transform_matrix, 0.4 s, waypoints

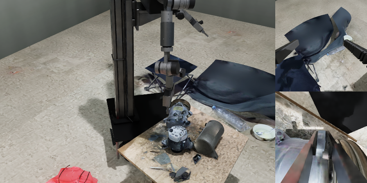R 103 -258 64, 1 -1 -100, 45 89 0, 15. L 586 399 285, 73 2 -68, 1 -100 -3, 92. Base. Camera -393 -1743 1281, 16 81 -56, 98 -20 0
right matrix: -0.891 0.453 0.013 0.103 0.453 0.891 -0.006 -0.258 -0.014 0.001 -1.000 0.064; gripper: 0.015
left matrix: 0.680 0.006 0.733 0.586 -0.015 -1.000 0.021 0.399 0.733 -0.025 -0.680 0.285; gripper: 0.092
base: 0.000 0.000 0.000

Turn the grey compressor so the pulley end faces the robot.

right matrix: -0.928 0.372 0.012 0.087 0.372 0.928 -0.010 -0.260 -0.015 -0.005 -1.000 0.065; gripper: 0.000
left matrix: 0.680 0.006 0.733 0.586 -0.014 -1.000 0.021 0.398 0.733 -0.025 -0.680 0.285
base: 0.000 0.000 0.002
